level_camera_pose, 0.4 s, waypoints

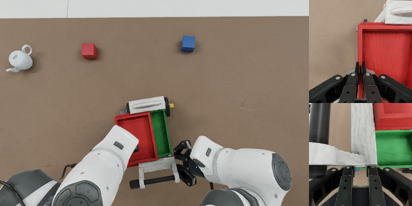R 55 707 -110, -57 82 -7, -13 0 99, 23. L -109 643 -48, 0 98 18, 98 -3 17, 7. Camera 873, 0 99 12, 100 0 0
R514677222443582493487500599023 L473661238500598518598497517007

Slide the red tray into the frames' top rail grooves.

R514677222443582492487500599000 L476661239498598520599499517000
